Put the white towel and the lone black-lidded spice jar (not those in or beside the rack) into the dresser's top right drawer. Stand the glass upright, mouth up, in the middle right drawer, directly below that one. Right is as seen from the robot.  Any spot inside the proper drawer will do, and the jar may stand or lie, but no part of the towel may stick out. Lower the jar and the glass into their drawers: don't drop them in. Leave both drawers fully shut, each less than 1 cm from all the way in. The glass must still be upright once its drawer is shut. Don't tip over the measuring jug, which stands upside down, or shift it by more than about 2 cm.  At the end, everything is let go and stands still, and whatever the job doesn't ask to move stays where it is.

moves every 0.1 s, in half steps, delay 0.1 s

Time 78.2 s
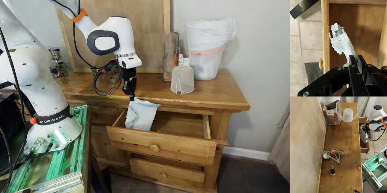C528 R476585401500600502526498597009e400438370

R509586493496484501491
R511590489496478501491
R510598483496476501491
R508580487496480501491
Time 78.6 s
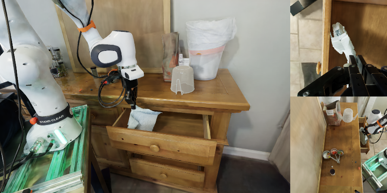C528 R476597399500600501519499598009e414440375

R511586493498474500491
R516590498500468500491
R518590500500468500491
R519600504500464500491
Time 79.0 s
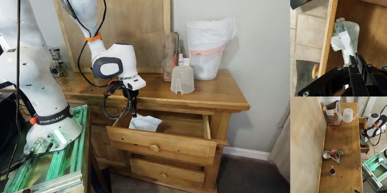C528 R476608397501600501506499600009e428444380

R520608512502458500491
R518598516502462500491
R515596520504460499491
R515588520504462499491
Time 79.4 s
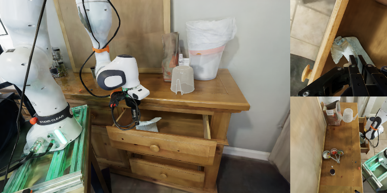C528 R478620397501600501489499599009e443453385

R513580521504462499491
R510564519504470501491
R510558515502474502491
R510552513502478500491
